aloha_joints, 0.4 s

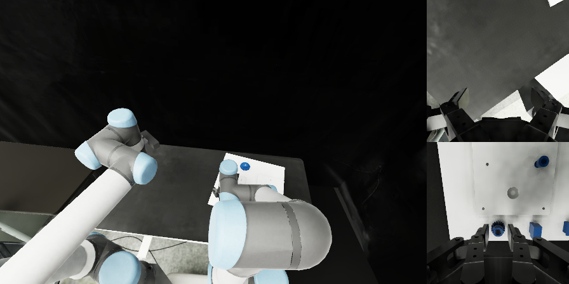R joints -179 -88 138 -140 -90 17, 360 -109 41, 0 0 -100, -27 -96 0, 27. L joints -204 -117 115 -90 -89 18, 336 247 307, 3 0 -100, -68 -74 -2, 85. Camera -127 -43 964, 70 1 -71, 3 -100 3
[-3.569, -2.035, 2.015, -1.570, -1.558, 0.313, 1.00, -3.120, -1.544, 2.416, -2.437, -1.573, 0.293, 0.32]

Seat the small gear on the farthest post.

[-3.569, -2.035, 2.015, -1.570, -1.558, 0.313, 1.00, -3.120, -1.536, 2.418, -2.447, -1.573, 0.293, 0.29]
